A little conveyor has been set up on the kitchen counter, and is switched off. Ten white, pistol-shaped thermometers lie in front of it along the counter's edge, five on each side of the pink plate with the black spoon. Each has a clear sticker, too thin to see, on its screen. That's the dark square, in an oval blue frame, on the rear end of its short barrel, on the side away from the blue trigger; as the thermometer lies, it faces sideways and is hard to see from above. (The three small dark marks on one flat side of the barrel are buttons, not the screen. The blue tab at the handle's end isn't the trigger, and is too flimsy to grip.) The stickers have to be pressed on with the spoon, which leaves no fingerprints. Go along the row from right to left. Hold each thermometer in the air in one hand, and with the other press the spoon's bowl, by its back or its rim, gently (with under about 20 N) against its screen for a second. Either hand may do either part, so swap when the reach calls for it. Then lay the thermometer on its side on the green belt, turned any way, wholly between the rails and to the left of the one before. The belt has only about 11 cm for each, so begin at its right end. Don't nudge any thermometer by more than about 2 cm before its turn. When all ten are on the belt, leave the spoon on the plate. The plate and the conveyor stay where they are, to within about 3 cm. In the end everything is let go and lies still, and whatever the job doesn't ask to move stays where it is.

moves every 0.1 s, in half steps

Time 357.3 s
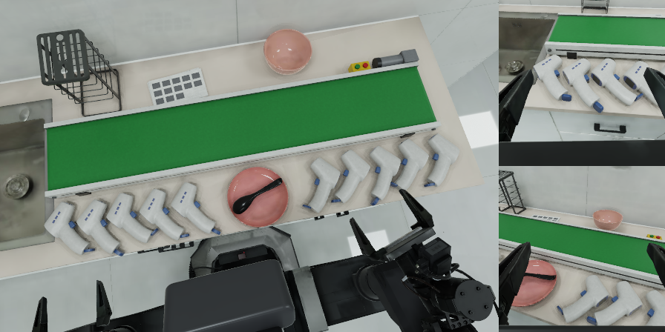C576 R563643266451500587587499549106 L411664224472519594596500528106

R493496513492496488500
R488496526484494478500 L500496500
R477492540477488466493
R469496549472484457493 L502496500
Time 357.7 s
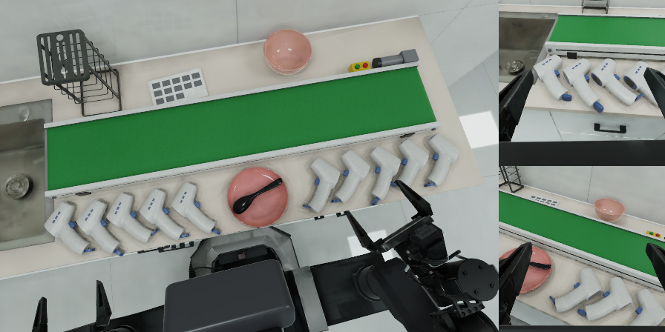C576 R560642271448517584583488554102 L411664224472519594596500528106

R464500554471480455492 L502496500
R462508553471478455495
R457516550473474455493
R455520548475474456495
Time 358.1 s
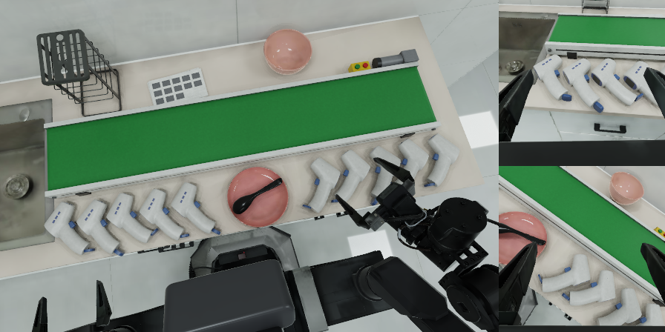C576 R553643280447547570567473569093 L411664224472519594596500528106

R452528543475470456492
R451532539477468456494
R452538535479468457492
R448542532478464458495
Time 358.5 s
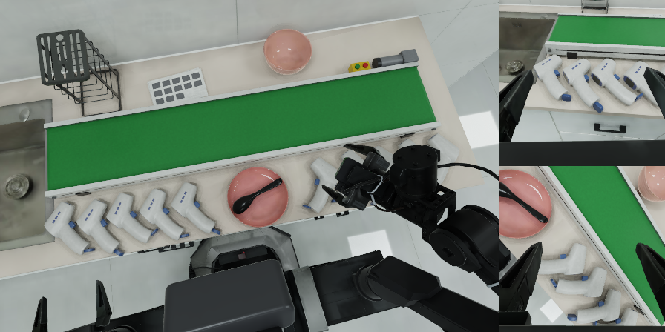C576 R544649287451571550540467585084 L411664224472519594596500528106

R447548526480462461492
R448552522480464461494
R450558516480462461490
R448560513481460463493
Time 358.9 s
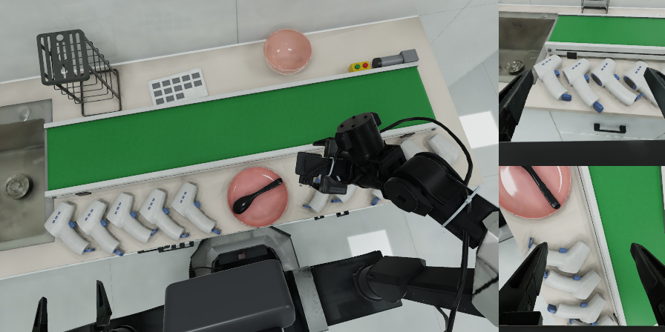C576 R535658291462588529507471595073 L411664224472519594596500528106

R450566506481458463489
R451568502481458463492
R454576496481458465487
R457582493480456467490
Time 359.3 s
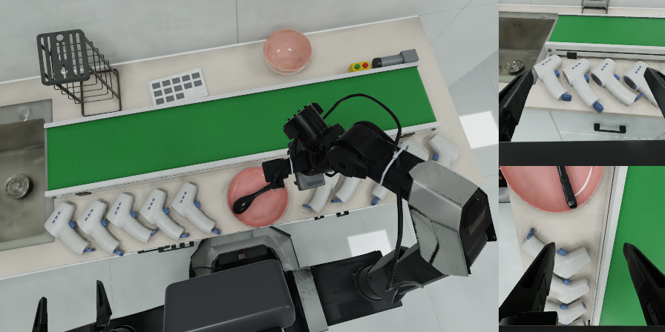C576 R526671291478597510472484595058 L411664224472519594596500528106

R464586488482460470483
R470586485483466474488
R483572486488478481484
R492558490492488488490
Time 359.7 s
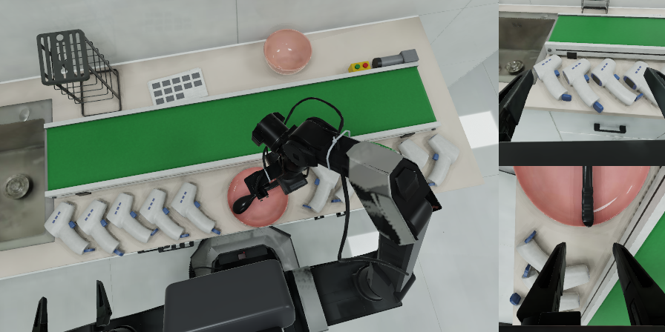C576 R520686289492600498452498588038 L411664224472519594596500528106

R499532494497494493494
R503514495
R502506498
R500504498
hold
R491526494500494500500
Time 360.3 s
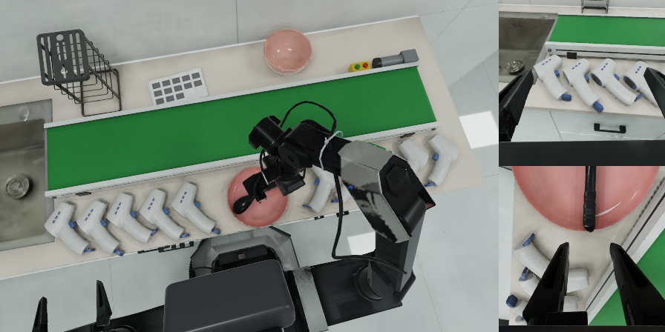C576 R520688288493600498450499586035 L411664224472519594596500528106

R481552492500490500500
R480574488498490498500
R484582488497492497500
R493570492
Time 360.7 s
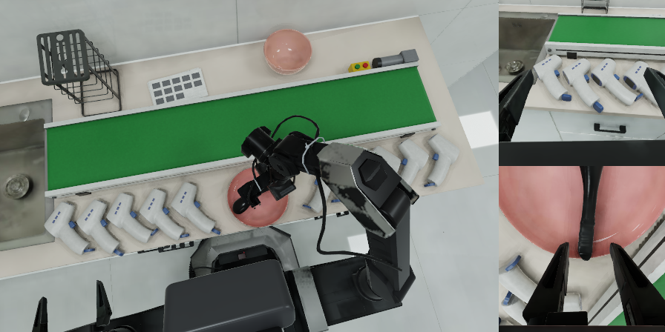C576 R516701287493600497445498583035 L411664224472519594596500528106

R501558494
R503538497
R502526498
R502512500500502500466
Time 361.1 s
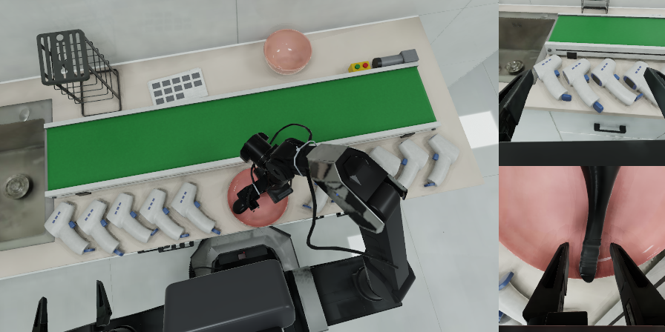C576 R516708286493600497444499583028 L411664224472519594596500528106

R502506500498502500466
R502502500498500500479
R502502502500500500487
R502502500500502500487
R502502500500502500487
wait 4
R502472500
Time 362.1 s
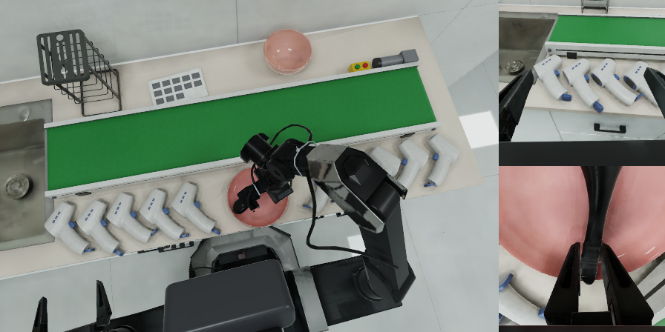C576 R516708286494600496444499583015 L411664224472519594596500528106

R502444500
R494410499500510500490
R486388499503520503490
R482422490505542503490
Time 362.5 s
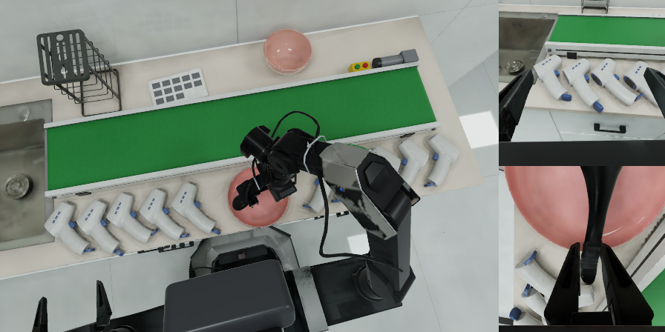C576 R517693285495600496457502590015 L411664224472519594596500528106

R481464482505562503490
R485496474504568501490
R488506471502568498490
R488508469502568500490
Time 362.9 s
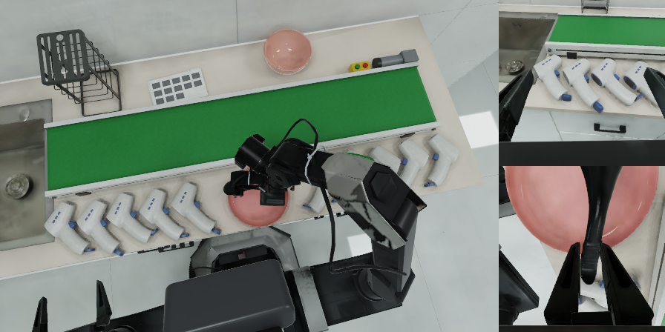C576 R515692281494600500509500600015 L411664224472519594596500528106

R488506471504568501490
R488506471502568498490
R486508470502568500490
R486508470502568500490
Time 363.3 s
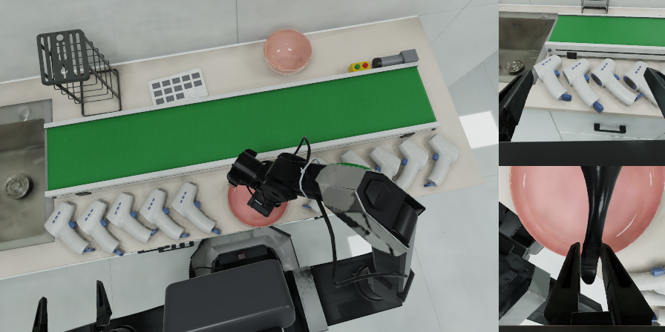C576 R513694276496600504560499580015 L411664224472519594596500528106

R488508469502568498490
R488510471502568498490
R488512471502568498490
R487528473500564498490
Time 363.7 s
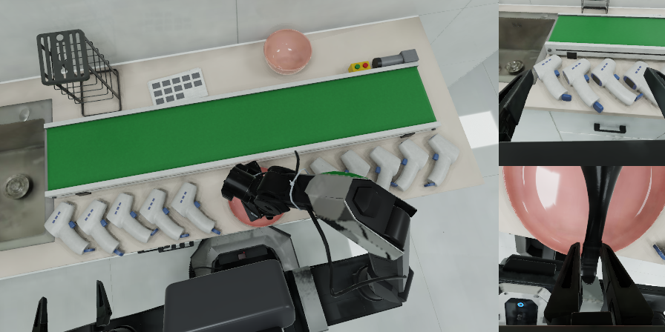C576 R511696271499600506592498538015 L411664224472519594596500528106

R487544473500560500490
R494550480500532498490
R498548489500506498490
R499534496
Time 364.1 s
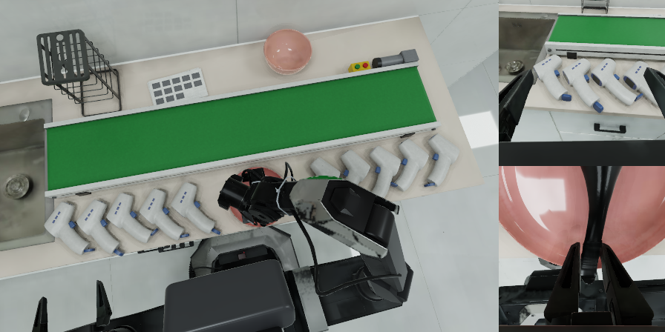C576 R510705268501600506598498518015 L411664224472519594596500528106

R500524498
R498510498500498500523
R498502500502498500523
R498500500502498500517
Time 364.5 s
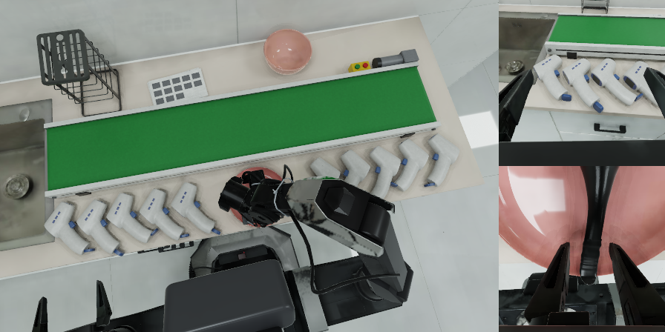C576 R510708268501600506598498518035 L411664224472519594596500528106

hold
hold
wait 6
R498474500 L500480508492502488500
R498450500 L502460517485504476500
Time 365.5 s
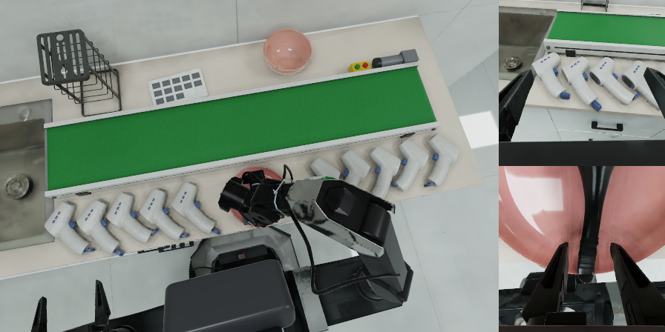C576 R510706268502600506598497519036 L412662225474524594596495528106

R530436511504506501500 L508436541476508468493
R565434520508514502500 L510428557471510465493
R611456528510520500500 L518432580466510468491
R636478533511524498500 L533440593465512474495
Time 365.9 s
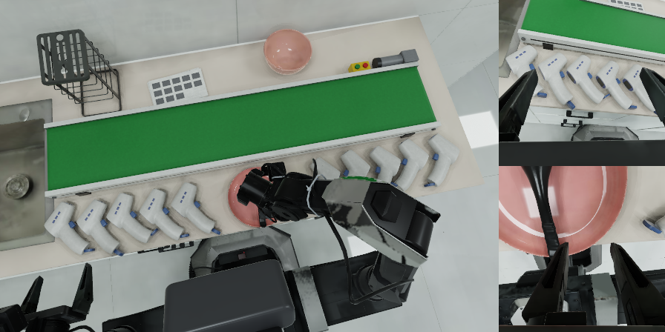C576 R524696272502599511599497511036 L413649236485546587594479527097

R648490534511526496506 L539456605463504480492
R646490534513526499506 L574466614467516483494
R647490532515526499505 L586484613467510491492
R647490532515528499500 L595496608470506496494
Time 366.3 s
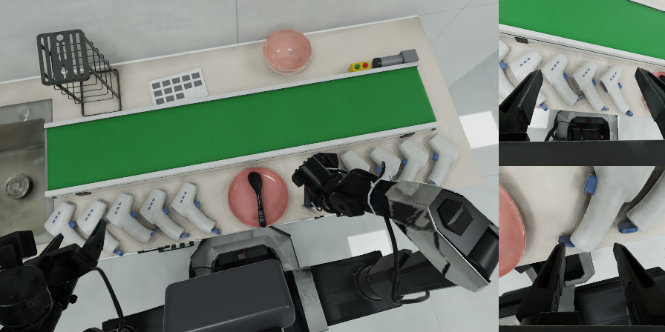C576 R552694279506598520600495496042 L426644257493566575592475530087

R641492530513528499500 L614512596473508500492
R637492529512528501500 L619520585477506503494
R627492527512528501500 L628532569481508504492
R624494525512528501500 L631538559484508507494
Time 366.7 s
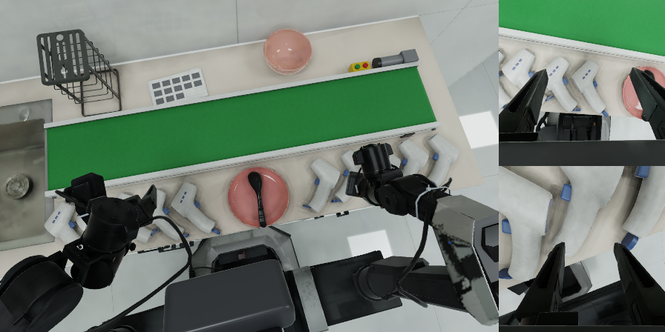C576 R577693286510596527598495481042 L448648272494576565593481531078

R622494524510526500506 L635548539488508510491
R626494525511526498506 L635554529490508510494
R633494529513528499505 L635562511492510510491
R639496530513530499500 L635564502496508511494
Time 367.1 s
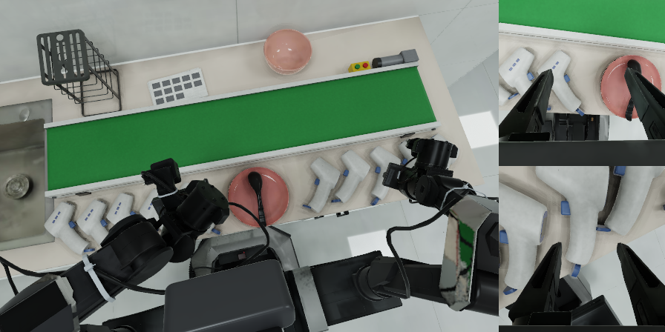C576 R601692291515593532594496467049 L473659277491579561595489528067

R644494533513530499500 L632570487497510512490
R646494534513528499500 L627574478498510510493
R634494531513526499500 L618580466500510510488
R619496528510522500500 L615584461502510511491
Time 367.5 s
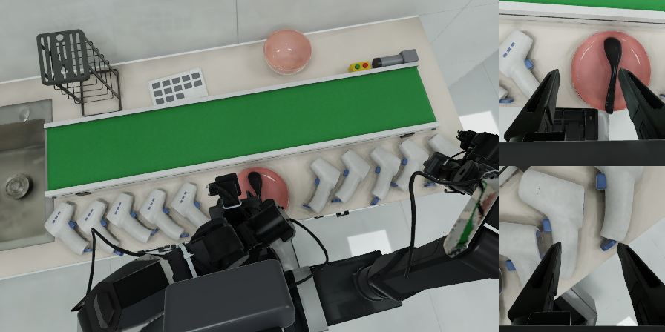C576 R627690297522590537587498451049 L496673273489578561597496523054

R588498521508516500505 L597584457502508511486
R566498516506512499505 L579580458502508509490
R533500507504506501500 L548564467501506504487
R514498503 L529548480502504502491
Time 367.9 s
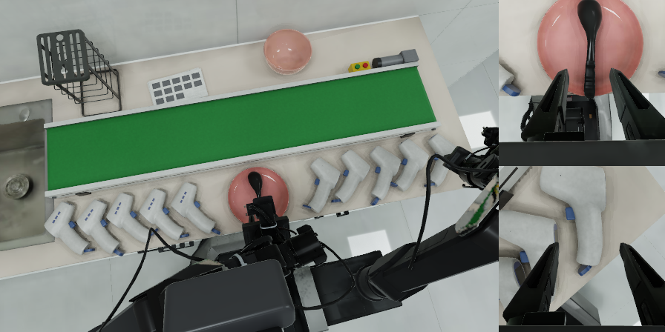C576 R638690300526589538584499446054 L510687266488577562598500519037

L510524492502500500495
L503512497
L501504496
hold
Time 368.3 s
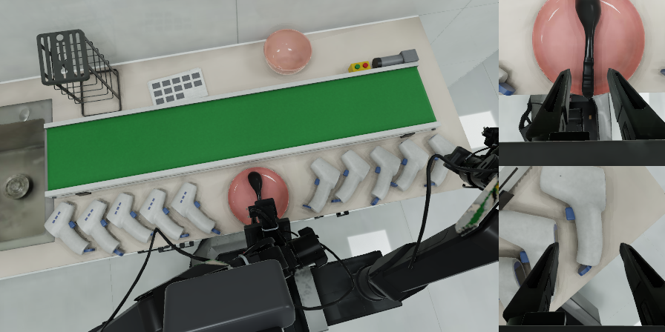C576 R638690300525589539584500446054 L510690266488577563598500519035

hold
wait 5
R505530503500496500500 L500524510500502500500
R509560506500492500500 L498548518500504500500
R506588501495492503500 L494568519
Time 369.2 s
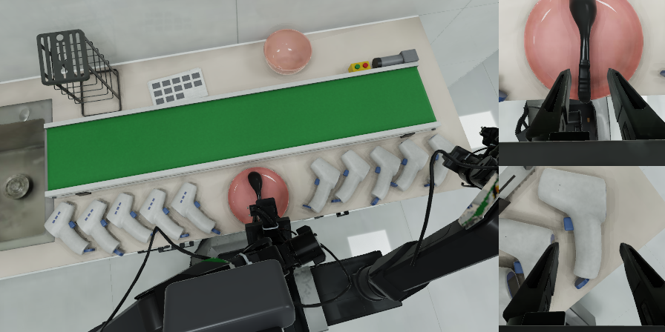C576 R640695302525587541586499449054 L511694268490576564598498517035

R501596496495494505500 L491578514497502503500
R499582496497496503500 L495570505
R493568492 L493556503
R491546496 L498536502
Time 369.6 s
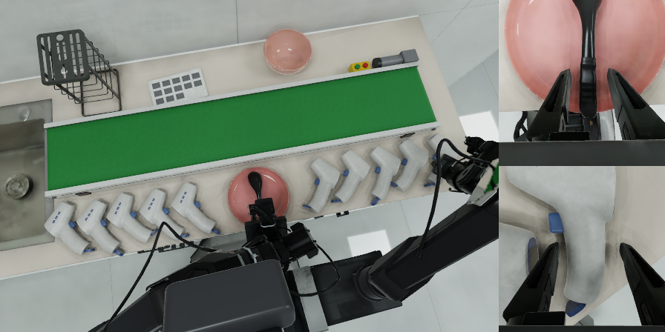C576 R641709301523588541587500450054 L510706269490577564599500516035

R493532496 L498526502
R495516497498500502460 L498514502500500500466
R495508497498500502460 L498508502500500500466
R495504497498500502460 L498502502500500502480
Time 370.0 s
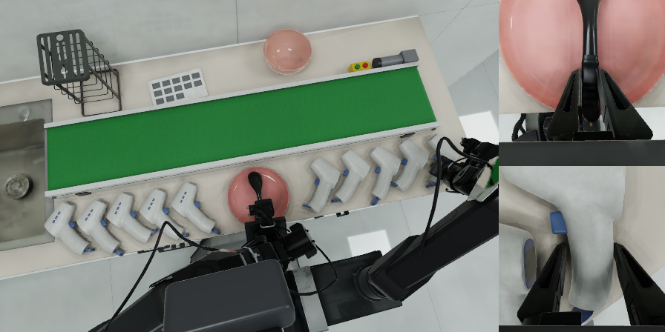C576 R641711302523588541587500451040 L510708269490576564599499516015

R496504499498500500461 L498502502500500502486
R496504499498500500461 L498502502500500500486
R496504499498500500461 L498502500498500500486
R496504499
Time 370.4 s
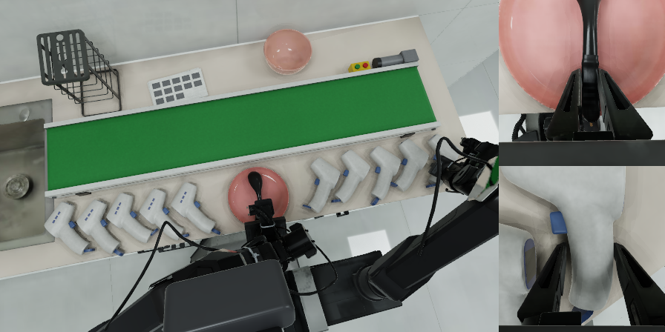C576 R641711302523588541587500451040 L510708269490576564599499516015

R496504499
R496504499
R496504499
R496504499
R496504499
R496504499
R496504499
R496476499
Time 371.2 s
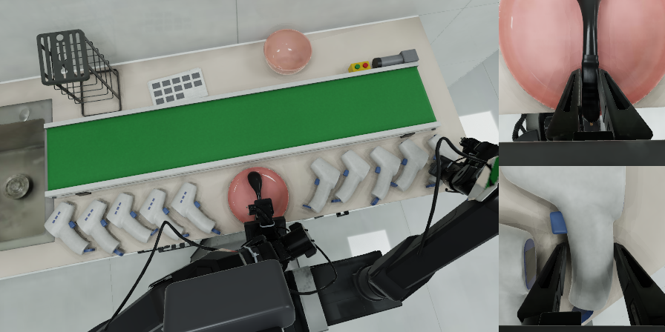C576 R640711301523589540587499451040 L510708269490577563599500516015

R496448499
R490412500502504500490
R489382512507508495490
R446400515507526495490 L500478500
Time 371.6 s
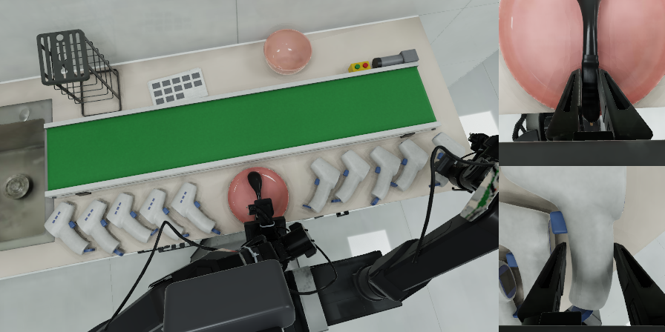C576 R636698300524590536582501443040 L510708268489577563599500516015

R402428516505540495490 L500452500
R368458515504538499490 L533430497505516497490
R361474507502540502490 L571414495510534492490
R370480507502538502490 L602434483511552488490
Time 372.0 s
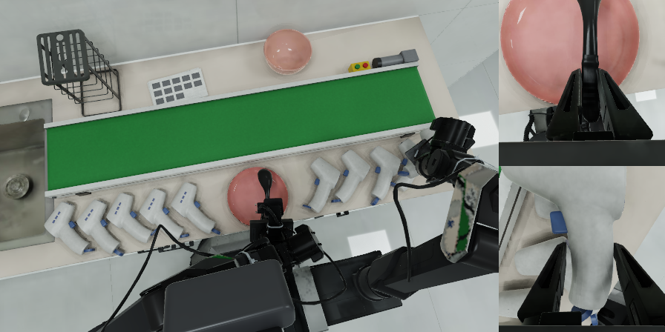C576 R612692300534591526558502418040 L517698267500576565600501499015

R373480510502536502490 L615456480511560488490
R378478515502534500490 L615472478511562488490
R380480515502534500490 L612480475510562490490
R379484513500536502490 L611480479510562490490
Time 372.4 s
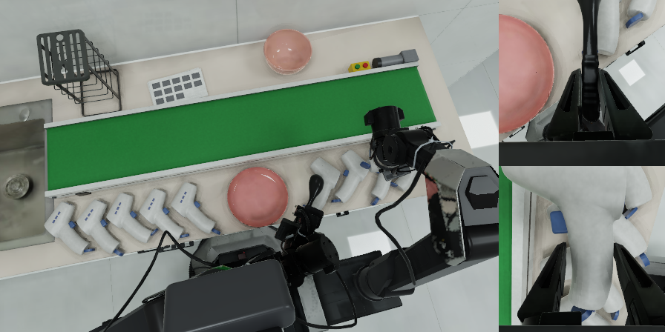C576 R592689301538591517533504406040 L537693264529572562592497460015

R377484512500538502490 L612478481510562492490
R383486514500534502490 L592474510508546490490
R389488513500532502490 L571476534506532489490
R416490511500524502490 L535484544503514495490
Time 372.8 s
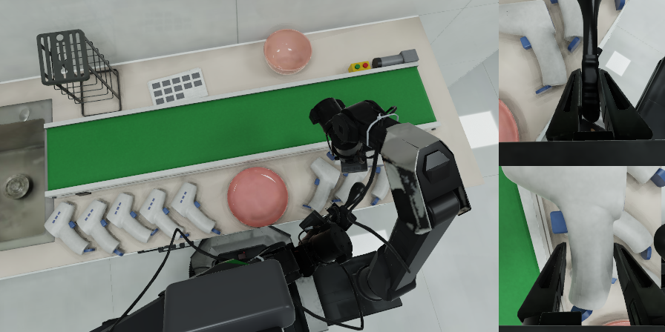C576 R567687302540592504502503400040 L555691264554569549570496429015

R435492508500516502490 L511490545
R468494505500510502490 L505490524
R489496506 L504490509
R499496504 L504490501
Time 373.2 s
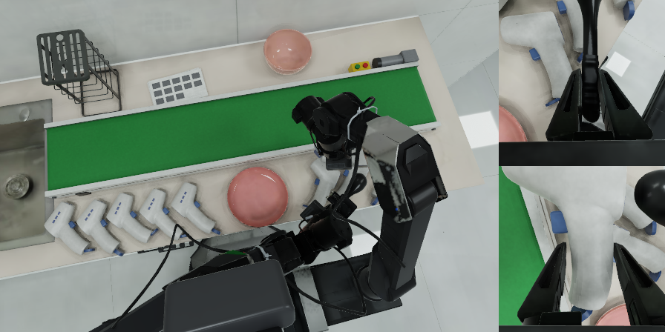C576 R561687302540592501497502400040 L556691269554569549570496429015

R501496504 L504492499
R501496504 L504492499
R501496504 L504492499
R502496502 L504494499
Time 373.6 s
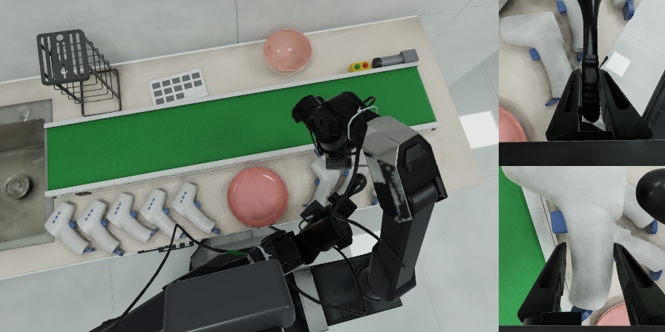C576 R561686302539592501497503400040 L556690269554568549570496429015

L504494499
L502496498
hold
hold
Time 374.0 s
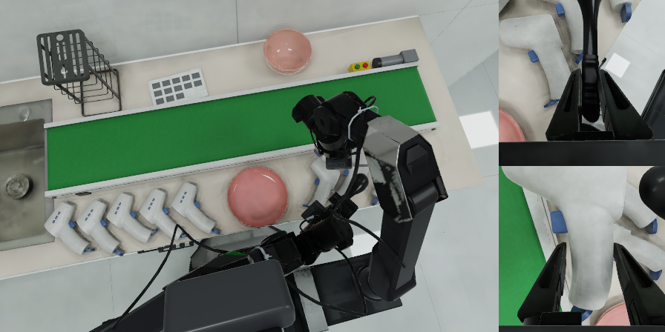C576 R561686303539592501497503400040 L556690269554568549570495429015

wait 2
L499486512
L499474524
L498478528
L496490526
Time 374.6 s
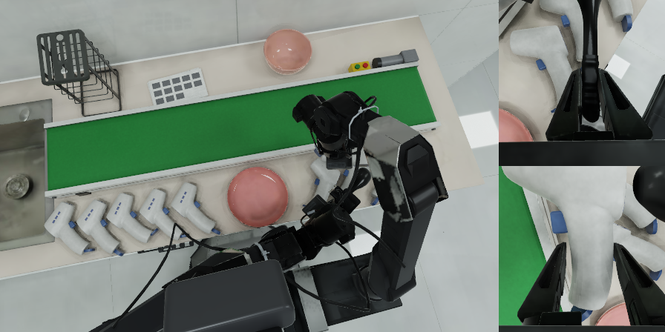C576 R561686303539592501497503400040 L556686272555567550570496429015

L496502518
L499506514
L498504520
L498502526
